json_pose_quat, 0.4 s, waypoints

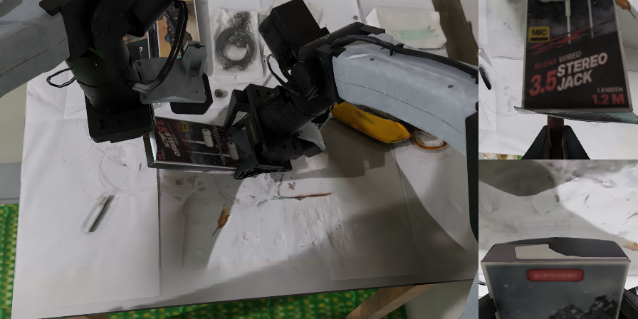R 301 -42 56, -13 55 -82, -98 -20 2, 70. L 289 89 157, 2 -8 -100, -98 -19 0, 10. Camera 5 -2 713, 39 -6 -92, -3 -100 5
{"right": {"position": [0.301, -0.042, 0.056], "rotation": [0.180, -0.739, 0.605, 0.235], "gripper": 0.070}, "left": {"position": [0.289, 0.089, 0.157], "rotation": [0.027, 0.769, -0.637, 0.033], "gripper": 0.010}}

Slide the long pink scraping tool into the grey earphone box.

{"right": {"gripper": 0.066}, "left": {"position": [0.294, 0.086, 0.157], "rotation": [0.023, 0.770, -0.636, 0.046], "gripper": 0.007}}
